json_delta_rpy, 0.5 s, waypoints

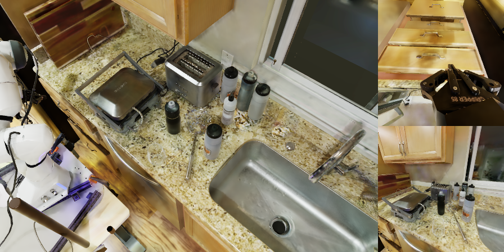R 244 546 184, 69 0 -73, 0 100 -1, 1. Camera 55 -740 1436, 40 36 -84, 66 -75 -1

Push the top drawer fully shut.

{"arm": {"position": {"x": 11.1, "y": 9.7, "z": -63.2}, "rotation": {"roll": 0.2, "pitch": -1.8, "yaw": -0.7}}}
